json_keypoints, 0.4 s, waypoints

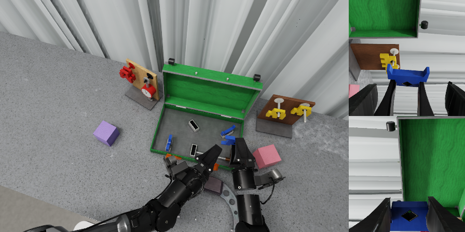R 418 -101 201, 94 33 5, 4 2 -100, 35. L 365 -39 206, 91 -42 1, 0 2 100, 71. Camera 156 12 807, 43 13 -89, 29 -96 0
{"right": {"points": [304.6, -139.8, 195.3, 416.7, -101.1, 228.7, 419.1, -100.1, 173.3]}, "left": {"points": [256.0, 11.4, 205.1, 364.8, -38.4, 251.5, 364.5, -40.4, 160.3]}}

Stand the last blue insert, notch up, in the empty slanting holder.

{"right": {"points": [304.8, -139.4, 195.2, 417.6, -101.2, 220.4, 419.0, -100.2, 180.1]}, "left": {"points": [262.1, 7.5, 198.1, 368.8, -44.6, 247.2, 372.1, -43.5, 155.3]}}
